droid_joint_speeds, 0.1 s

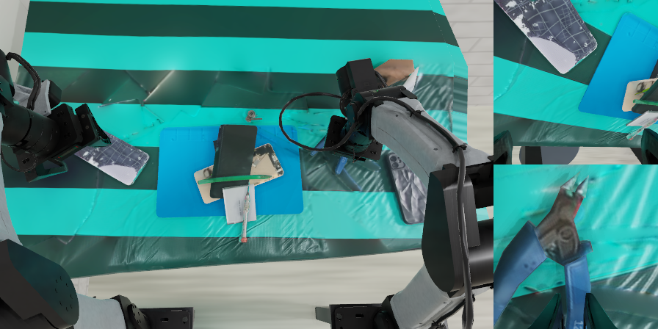R joints 10 107 65 -43 3 26, 339 -180 21, 11 -3 -99, -28 -96 0, 16. L joints 22 96 86 -82 16 -2, 288 295 170, 7 -27 -96, 40 -87 28, 86. Camera 53 27 814, 31 -1 -95, -2 -100 0

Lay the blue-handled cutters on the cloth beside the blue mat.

[0.00, 0.00, 0.00, 0.00, 0.00, 0.00, 1.00, 0.00, 0.00, 0.00, 0.00, 0.00, 0.00, 0.13]
